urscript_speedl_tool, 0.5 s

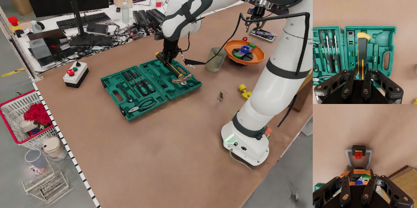R 769 620 1280, -14 85 -50, 96 -2 -29, 59. L 115 633 841, 0 100 0, 83 0 56, 30. Camera 757, 6 76 64, 100 -8 0

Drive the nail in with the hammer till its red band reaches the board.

speedl(in_tool([0.040, -0.016, 0.013, 0.07, -0.02, 0.09]), a=5) # right
rq_move(85) # right
speedl(in_tool([0.000, 0.000, -0.001, 0.00, 0.00, 0.00]), a=5) # left
rq_move(254) # left
